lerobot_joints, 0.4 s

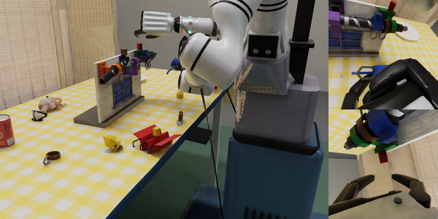R joints 85 -88 -16 -117 -31 110 -93, 462 -123 265, 74 -43 -51, 59 78 20, 30, tips -7 74 133, -6 126 140, -14 89 85, -32 88 81, -51 93 79. L joints -21 -113 -29 -90 -23 -35 245, 299 -75 180, 78 -33 -53, -20 -93 30, 33, tips 13 68 134, 15 124 141, 20 86 84, 37 87 77, 55 94 72. Camera -49 878 391, 36 -86 -35, -92 -39 0
{"right_j1.pos": 85.2, "right_j2.pos": -87.5, "right_j3.pos": -16.3, "right_j4.pos": -117.1, "right_j5.pos": -31.0, "right_j6.pos": 110.1, "right_j7.pos": -93.2, "right_grip.pos": 29, "right_thumb_x.pos": -7.2, "right_thumb_y.pos": 73.5, "right_thumb_z.pos": 133.4, "right_index_x.pos": -5.6, "right_index_y.pos": 126.3, "right_index_z.pos": 140.1, "right_middle_x.pos": -13.9, "right_middle_y.pos": 88.6, "right_middle_z.pos": 85.5, "right_ring_x.pos": -31.9, "right_ring_y.pos": 88.0, "right_ring_z.pos": 81.1, "right_little_x.pos": -51.1, "right_little_y.pos": 93.5, "right_little_z.pos": 78.8, "left_j1.pos": -21.1, "left_j2.pos": -112.7, "left_j3.pos": -28.7, "left_j4.pos": -89.9, "left_j5.pos": -23.0, "left_j6.pos": -35.3, "left_j7.pos": 245.2, "left_grip.pos": 32, "left_thumb_x.pos": 13.2, "left_thumb_y.pos": 68.1, "left_thumb_z.pos": 134.1, "left_index_x.pos": 15.5, "left_index_y.pos": 123.7, "left_index_z.pos": 140.8, "left_middle_x.pos": 20.2, "left_middle_y.pos": 86.1, "left_middle_z.pos": 83.8, "left_ring_x.pos": 37.4, "left_ring_y.pos": 87.4, "left_ring_z.pos": 77.2, "left_little_x.pos": 55.5, "left_little_y.pos": 94.1, "left_little_z.pos": 72.5}

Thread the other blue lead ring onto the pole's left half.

{"right_j1.pos": 85.2, "right_j2.pos": -87.5, "right_j3.pos": -16.3, "right_j4.pos": -117.1, "right_j5.pos": -31.0, "right_j6.pos": 110.1, "right_j7.pos": -93.2, "right_grip.pos": 31, "right_thumb_x.pos": -7.2, "right_thumb_y.pos": 74.1, "right_thumb_z.pos": 133.2, "right_index_x.pos": -5.5, "right_index_y.pos": 125.6, "right_index_z.pos": 139.8, "right_middle_x.pos": -13.9, "right_middle_y.pos": 88.6, "right_middle_z.pos": 85.4, "right_ring_x.pos": -31.9, "right_ring_y.pos": 88.0, "right_ring_z.pos": 81.1, "right_little_x.pos": -51.1, "right_little_y.pos": 93.5, "right_little_z.pos": 78.7, "left_j1.pos": -15.6, "left_j2.pos": -117.3, "left_j3.pos": -29.8, "left_j4.pos": -80.5, "left_j5.pos": -19.1, "left_j6.pos": -55.7, "left_j7.pos": 249.9, "left_grip.pos": 0, "left_thumb_x.pos": 13.2, "left_thumb_y.pos": 68.0, "left_thumb_z.pos": 134.2, "left_index_x.pos": 15.5, "left_index_y.pos": 123.7, "left_index_z.pos": 140.8, "left_middle_x.pos": 20.2, "left_middle_y.pos": 86.1, "left_middle_z.pos": 83.8, "left_ring_x.pos": 37.4, "left_ring_y.pos": 87.4, "left_ring_z.pos": 77.2, "left_little_x.pos": 55.5, "left_little_y.pos": 94.1, "left_little_z.pos": 72.5}
